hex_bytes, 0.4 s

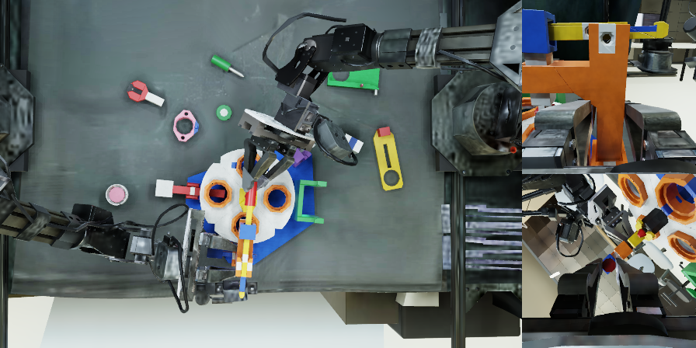R 25 691 4, -41 25 -88, 66 74 -10, 16. L 7 758 -123, 99 1 -14, -14 -3 -99, 24. Camera 852, 6 100 3, 100 -6 0

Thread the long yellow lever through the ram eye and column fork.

7E97FC845800800800FFF8008098027FA805802FFF
